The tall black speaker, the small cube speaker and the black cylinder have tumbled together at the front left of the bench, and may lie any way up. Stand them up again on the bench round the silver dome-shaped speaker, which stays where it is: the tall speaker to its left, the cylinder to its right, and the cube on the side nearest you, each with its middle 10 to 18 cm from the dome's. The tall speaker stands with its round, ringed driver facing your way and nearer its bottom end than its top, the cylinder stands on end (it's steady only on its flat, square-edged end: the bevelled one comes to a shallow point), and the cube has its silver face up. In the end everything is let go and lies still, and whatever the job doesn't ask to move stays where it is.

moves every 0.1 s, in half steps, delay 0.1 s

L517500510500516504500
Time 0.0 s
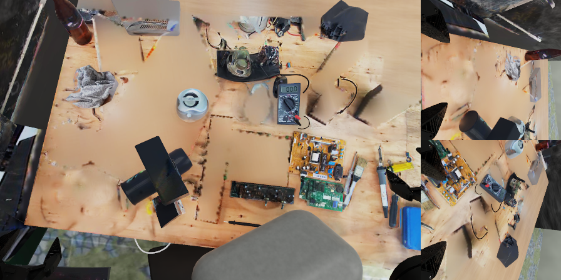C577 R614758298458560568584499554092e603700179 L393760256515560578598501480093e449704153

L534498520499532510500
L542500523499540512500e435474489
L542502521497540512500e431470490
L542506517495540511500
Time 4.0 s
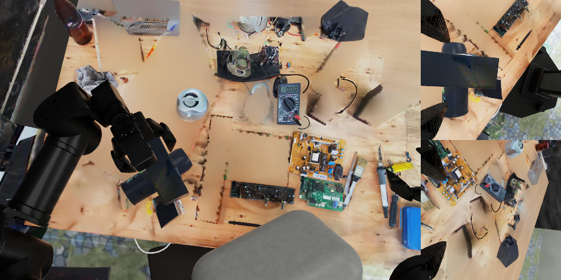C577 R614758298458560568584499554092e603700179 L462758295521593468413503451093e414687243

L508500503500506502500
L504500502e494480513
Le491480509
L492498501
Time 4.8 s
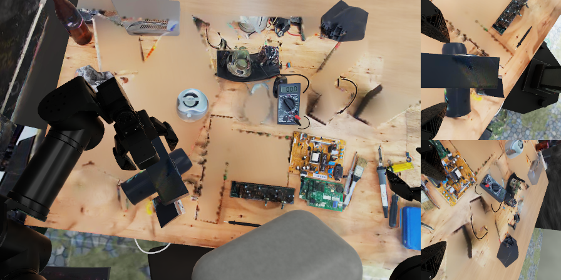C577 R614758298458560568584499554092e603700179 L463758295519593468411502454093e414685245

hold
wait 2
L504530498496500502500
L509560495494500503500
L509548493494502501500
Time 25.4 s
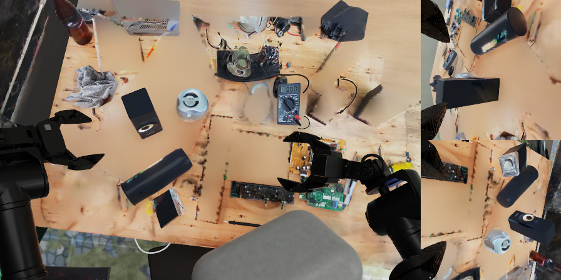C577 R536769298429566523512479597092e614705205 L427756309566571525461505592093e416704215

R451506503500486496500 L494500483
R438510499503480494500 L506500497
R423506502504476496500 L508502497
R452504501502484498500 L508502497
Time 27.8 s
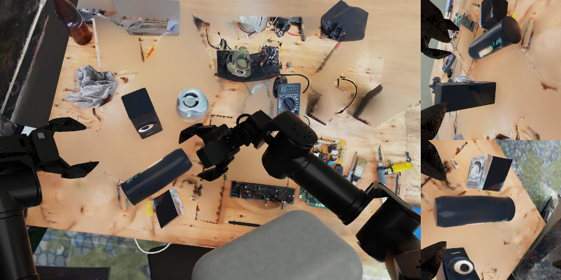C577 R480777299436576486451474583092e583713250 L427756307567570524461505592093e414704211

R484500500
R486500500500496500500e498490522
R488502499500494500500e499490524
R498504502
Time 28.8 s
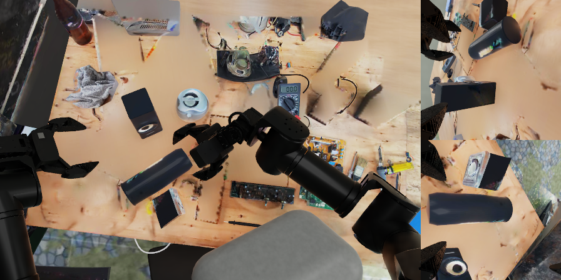C577 R476779299437576484448474582092e580712254 L427756307567570524461505592093e414704211

R479542488
R483538492
R476542499
R480534496e482490520
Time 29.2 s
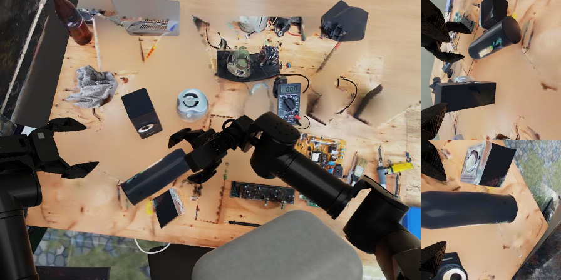C577 R471788297436575485449474582092e576712255 L427756307567570524461505592093e414704211

R484528498e485488523
R488528503
R486528498
R486520496
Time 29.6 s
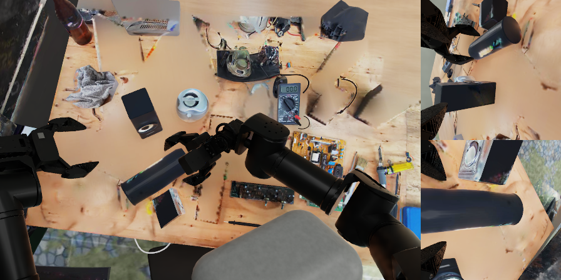C577 R468794297436575484449474582092e571711257 L427756307567570524461505592093e414704211

R490516501
R492514501
R492512501e494490517
R492510499e496490518
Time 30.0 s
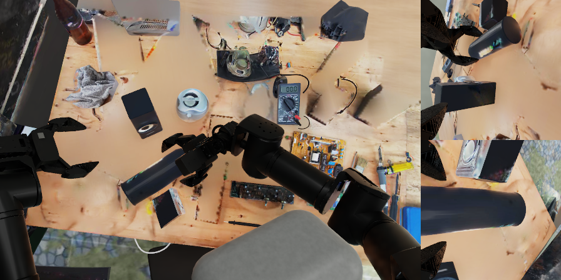C577 R466797297435575484450474583092e568710259 L427756307567570524461505592093e414704211

R498512500
R498512500
R494508499
R494502499500500500460
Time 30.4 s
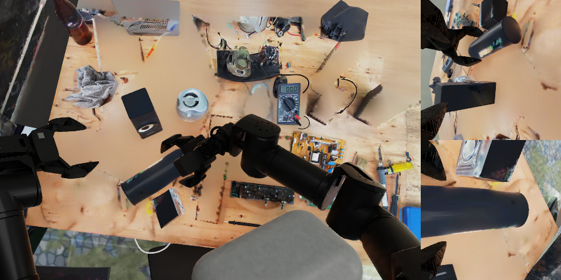C577 R465799297436576484449474582092e567709260 L427756307567570524461505592093e414704211

R498500500500500500460
R498500500500500500462
R498498500500500500477
R498496500500500500477
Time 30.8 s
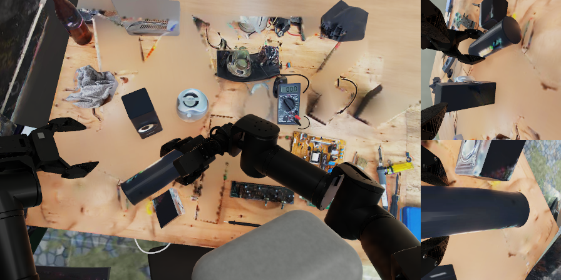C577 R466799297436576485449474582073e566709261 L427756307567570524461505592093e414704211

R498498500500500500477
hold
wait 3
R502464504502500498490
R505430507504498496490
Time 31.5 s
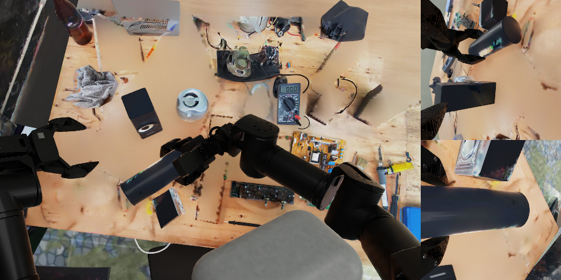C577 R466798297438577485449476582073e569708261 L427756307567570524461505592093e414704211

R513402524517492494490
R528398537526490487490
R535400546528488481490
R533404546530486479490
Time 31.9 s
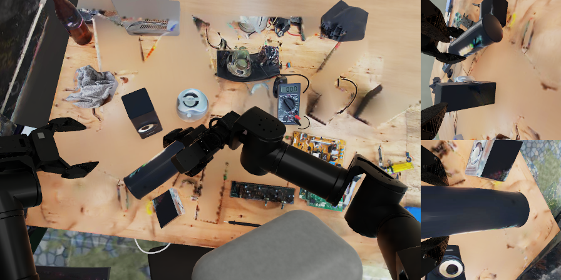C577 R473779303447585492441470575073e578707263 L427756307567570524461505592093e414704211

R535418548530486479490
R537432548530488479490
R541448551530488479490
R541452549530486479490e518464538
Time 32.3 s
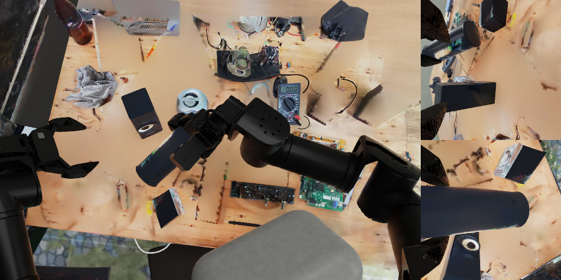C577 R480766313461592507430466562073e582701270 L427756307567570524461505592093e414704211

R543460551531488477490
R542462553531488477490
R541468549529488477490
R543470551531488477490
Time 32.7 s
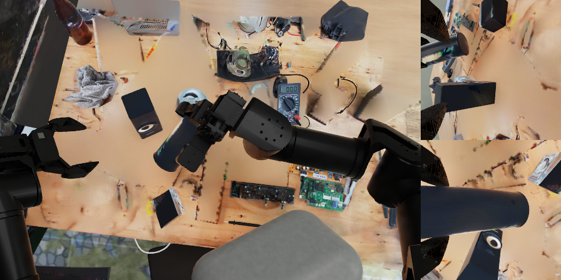C577 R489759323476594524419467548073e585695276 L427756307567570524461505592093e414704211

R543472551531488477490
R543476549529488477490
R543478551529488477490
R545480551531488477490
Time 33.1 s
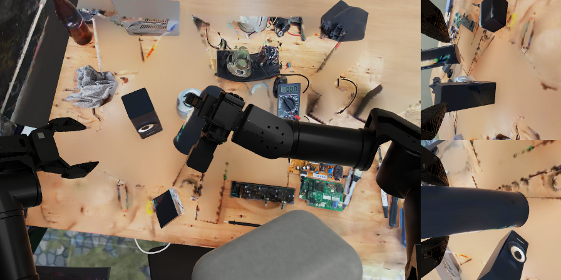C577 R498754332488590541410473534073e587690279 L427756307567570524461505592093e414704211

R545484551531488477490
R545488549529488477490
R545498549529488477490
R549508552531490477490e513502495
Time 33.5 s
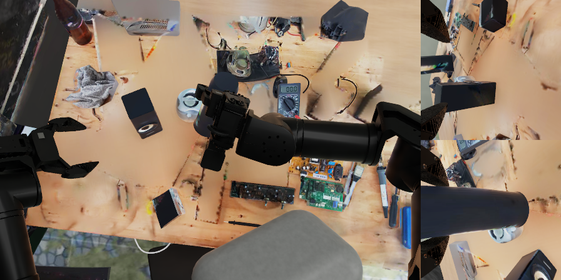C577 R506752342497581559404482520073e590687281 L427756307567570524461505592093e414704211

R547524549529490477490e509510489
R545536545527490479490
R531526528516494486490
R526530521513496489490
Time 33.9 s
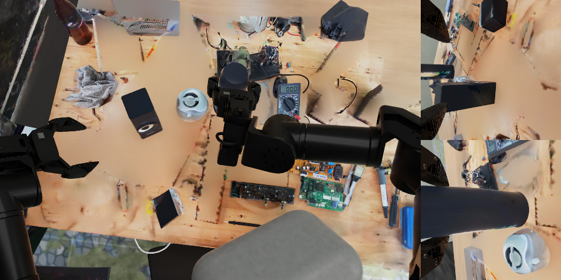C577 R515758350503569572401493511073e591689280 L427756307567570524461505592093e414704211

R519528524515496490490
R522536519513496489490
R514528516511496493490
R509514511506498497490
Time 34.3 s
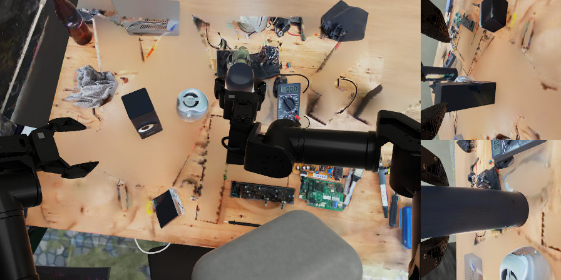C577 R518763355505562579400499507073e590690279 L427756307567570524461505592093e414704211

R505512507
R500512504
R502514504
R500512502502500498490
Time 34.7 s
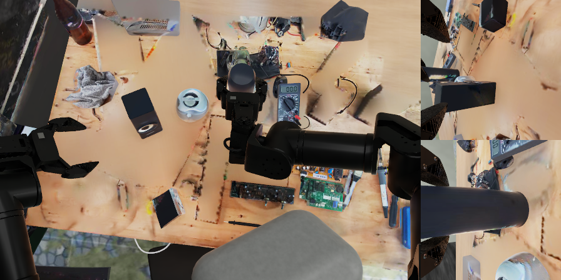C577 R519766355505561579400499507073e589691278 L427756307567570524461505592093e414704211

R500510504
R500510502
R502508504
R502508504
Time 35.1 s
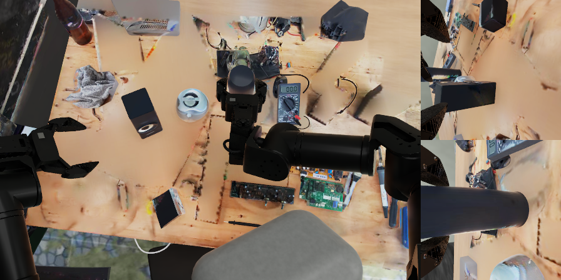C577 R519769355506561579400500507073e588692277 L427756307567570524461505592093e414704211

R500504504
hold
hold
hold
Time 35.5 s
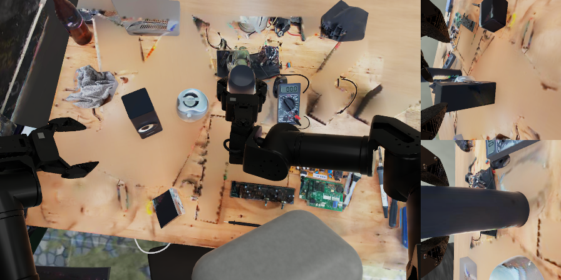C577 R519769356506560579400500507073e588693277 L427756307567570524461505592093e414704211

R498500500502500500520
R498500500502500500520
R500500500500500500518
R500502498500500500509
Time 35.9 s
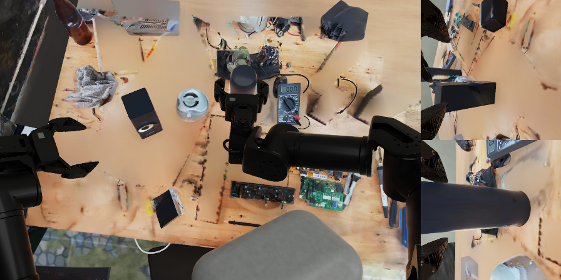C577 R519769356505560580400500507090e588693277 L427756307567570524461505592093e414704211

hold
hold
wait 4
R500474482
R498448464
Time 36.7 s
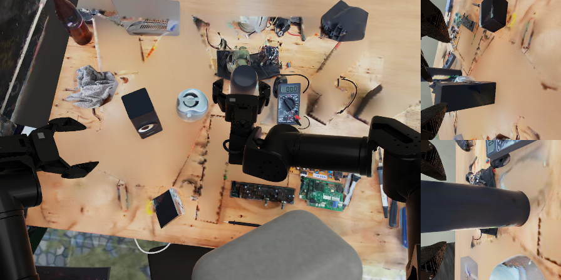C577 R519768354506560580400500507093e589692277 L427756307567570524461505592093e414704211

R488444448493502505500
R483452440487504511500
R474476441478510516500
R472496447472514519500
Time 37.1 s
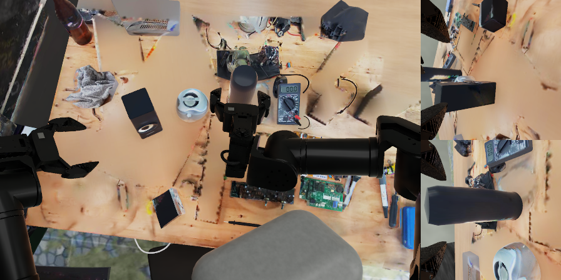C577 R516759343505567574401495511093e592691277 L427756307567570524461505592093e414704211

R470508448472514521500
R468510448472514521500
R470514448470514521500
R470512448472514521500
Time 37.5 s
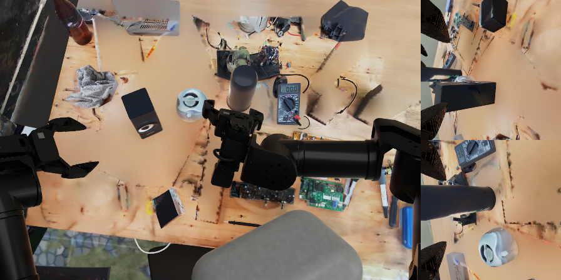C577 R510762331501582557404485523093e592693276 L427756307567570524461505592093e414704211

R472512449472514521500e494524479
R468514446470514521500
R470514448470516521500
R469514450470514521500
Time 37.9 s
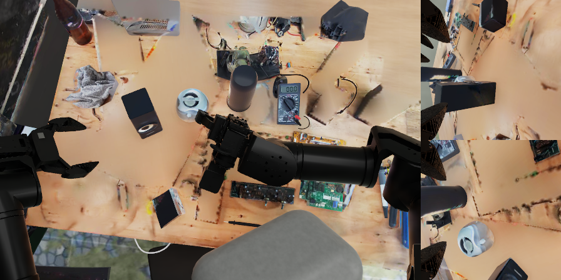C577 R504766321493592539410478537093e590697272 L427756307567570524461505592093e414704211

R470514448470514521500
R471512451472516521500
R470512448472514521500
R470514448470514521500
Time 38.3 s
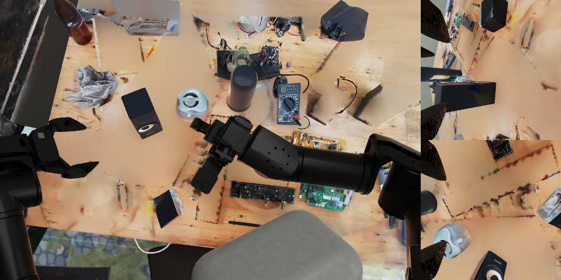C577 R498769310483597519418475551093e590701268 L427756307567570524461505592093e414704211

R469512450470514521500
R471514451472516519500
R471514451472516519500
R470514446470514521500
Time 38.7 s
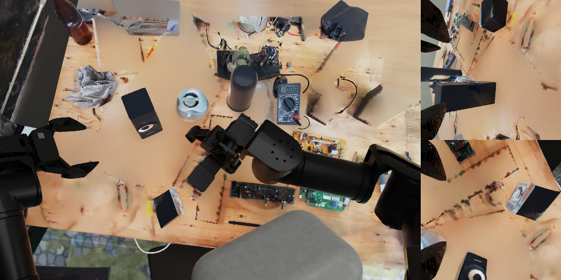C577 R492772299470595501427476564093e589705263 L427756307567570524461505592093e414704211

R471514451470516521500
R473516451470516519500
R472516449470514519500
R473514451470514521500
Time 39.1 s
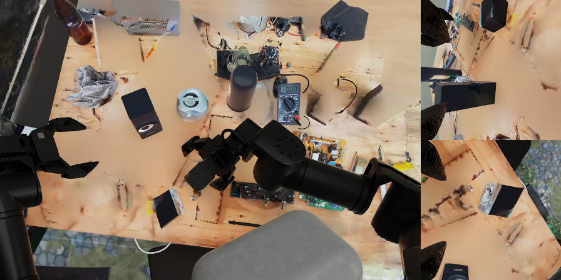C577 R486775288456588485438482576093e589709257 L427756307567570524461505592093e414704211

R475514455472514519500e495524457
R480512464476514515500e494520461
R481510468481510512500
R492506485489506507500
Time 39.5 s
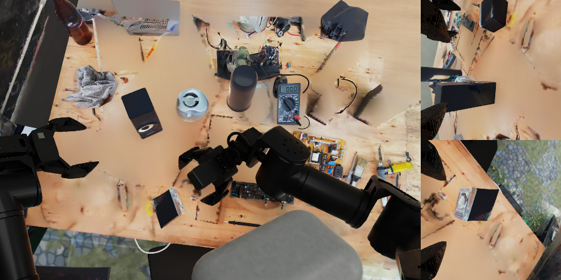C577 R481777280445579475446489583093e588712250 L427756307567570524461505592093e414704211

R493504489491504505500
R491502487491506507500
R492502485491506507500
R493502487491504505500
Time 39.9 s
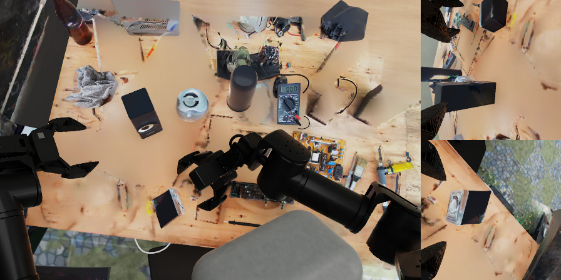C577 R480778277441575472449492586093e588714248 L427756307567570524461505592093e414704211

R493502491494504503500
R493502493496504504500
R493502491493502505500
R495502493493502505500
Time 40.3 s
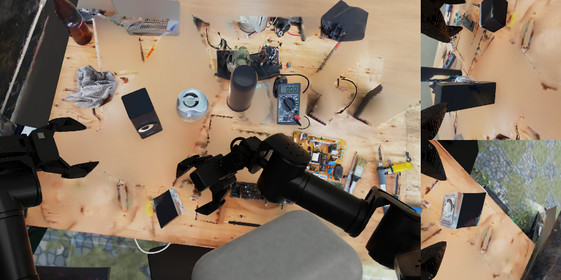C577 R478778274438572469451494587093e588714246 L427756307567570524461505592093e414704211

R496502498
hold
hold
hold
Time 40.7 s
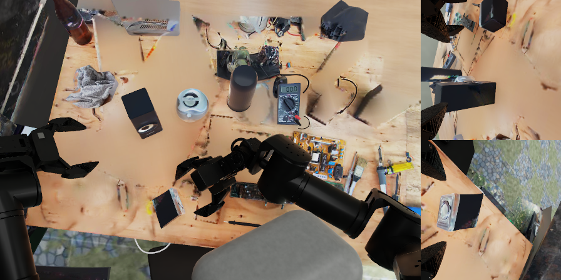C577 R478779274437571469451495587093e586715245 L427756307567570524461505592093e414704211

hold
R485524494498504502500
R469548487496506502500
R474550479
R478544481
R479542488
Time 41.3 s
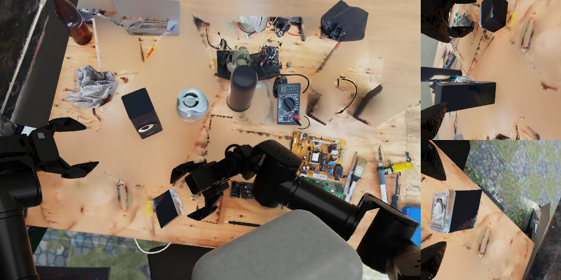C577 R472787271435570470454496589093e582716244 L427756307567570524461505592093e414704211

R481538490
R485530492e486496517
R492516497e498494520
R496514498
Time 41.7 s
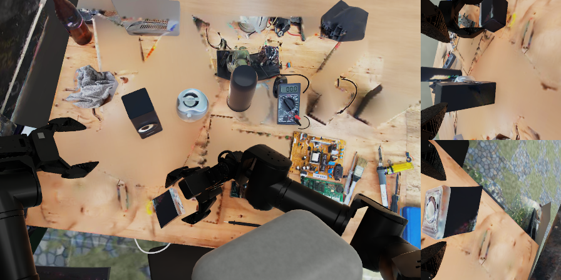C577 R469793270435570469454496589093e578716245 L427756307567570524461505592093e414704211

R498518500
R494516495
R492510495
R494510497
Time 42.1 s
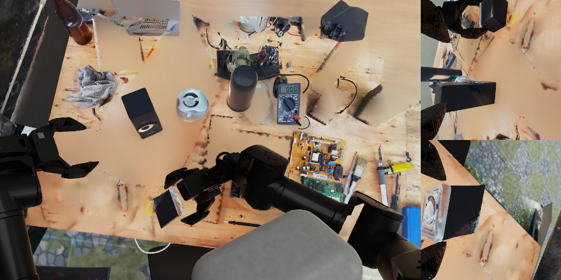C577 R468796269435570469454497589093e577715247 L427756307567570524461505592093e414704211

R494512497e496494516
R494510497e498492520
R498512500
R504510500500500500461
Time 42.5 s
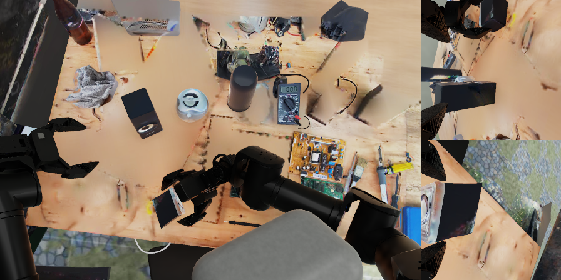C577 R467798269435570470454496589093e576715249 L427756307567570524461505592093e414704211

R502504500500500500461
R500500500500498500467
R502500500500500500477
R502502500500500500477
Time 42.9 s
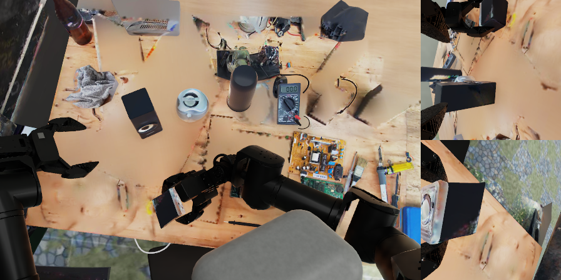C577 R467798269435570469454496589078e576714249 L427756307567570524461505592093e414704211

R500500498500500500477
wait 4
R503470506506494497490
R507438513511490493490
R503436525521484492490
R504456533527478489490
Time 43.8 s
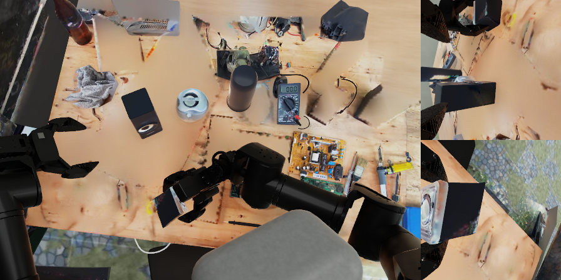C577 R468790271440575471448492585078e578713252 L427756307567570524461505592093e414704211

R512474534530476485490
R510476535530476485490
R512482534530476483490
R512486536530476483490e489472547
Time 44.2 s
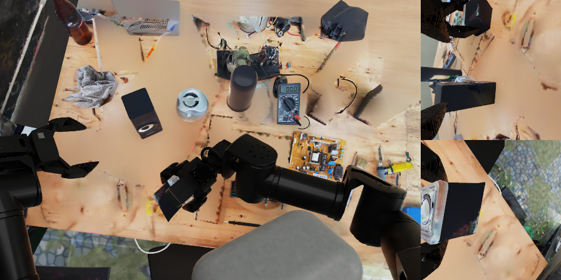C577 R472786278455587479433483573078e578709259 L427756307567570524461505592093e414704211

R510488535528476485490e487472545
R512490538530474483490
R512494536530476483490
R509492531530476485490
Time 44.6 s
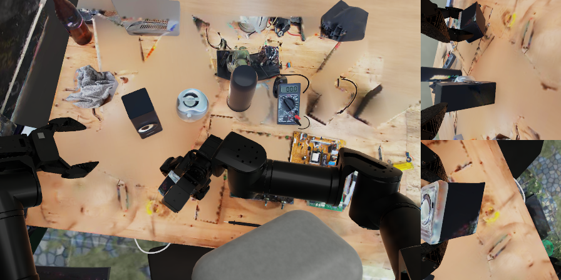C577 R475785285468594491420479556078e576705266 L427756307567570524461505592093e414704211

R511494531528476485490
R510494533528474483490
R510494535530474483490
R512496536530476483490
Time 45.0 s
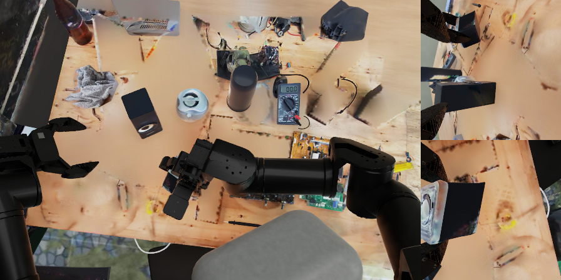C577 R478784291480598506409479536078e572701271 L427756307567570524461505592093e414704211

R512498534528476483490
R510496535528476483490
R512496538530476483490
R512498536530476483490
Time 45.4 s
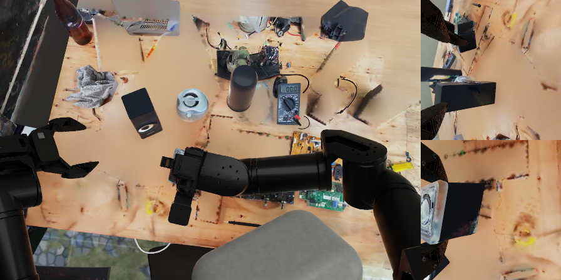C577 R481784298489597524403485517078e569697275 L427756307567570524461505592093e414704211

R512500534528476483490
R512500536528476483490
R512504536530476483490
R512506536530476483490
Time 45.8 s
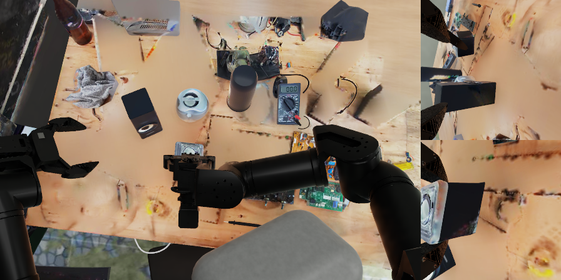C577 R483785305495591542400495498078e567695277 L427756307567570524461505592093e414704211

R514510534528476483490
R514512536530476483490e493506493
R512518534528478485490e491514487
R511526523522482486490
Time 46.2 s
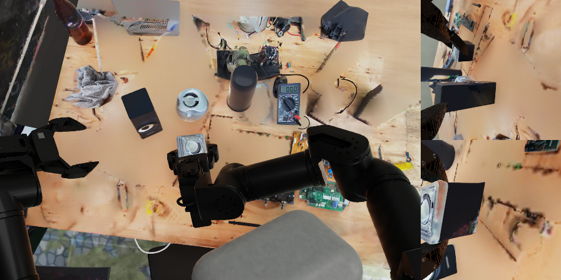C577 R486787312496581559402509481078e565695277 L427756307567570524461505592093e414704211

R508520519517486490490
R503518510509492495490
R500520504
R498516502502498498490e496518481
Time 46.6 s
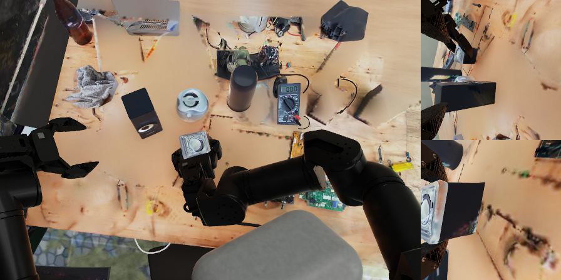C577 R487792315496577564404515476078e563697275 L427756307567570524461505592093e414704211

R498514502e498518482
R500512502
R500510504502500500490
R496508504
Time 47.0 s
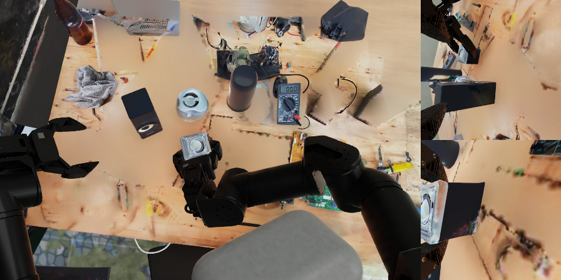C577 R488794315496576565405516475078e563699272 L427756307567570524461505592093e414704211

R496510502
R498506502
Re503510488
Re503510490
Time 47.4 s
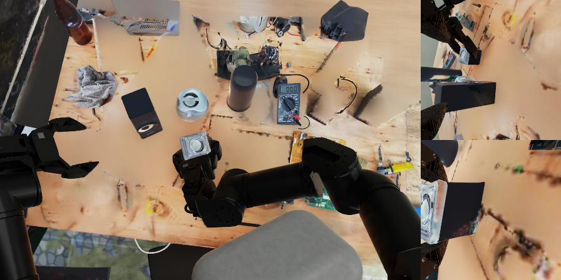C577 R487796315495575566405517474078e562700272 L427756307567570524461505592093e414704211

hold
hold
hold
R500500502502500500516
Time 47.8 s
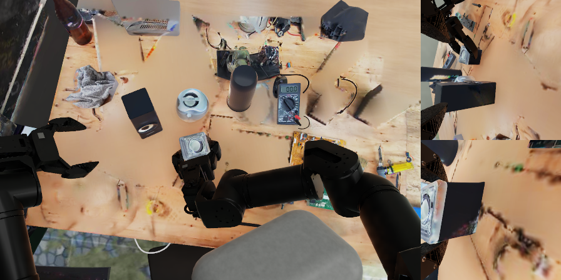C577 R487796315496576565405516475078e563701271 L427756307567570524461505592093e414704211

R500500502502500500516
R500500500500500500513
R498498500500500500507
hold
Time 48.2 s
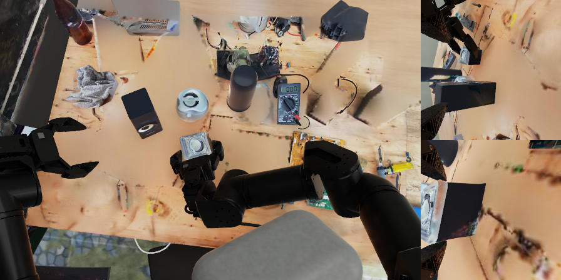C577 R488796315496575566405517475092e563701271 L427756307567570524461505592093e414704211

hold
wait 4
R500470484
R498442468
R494428461
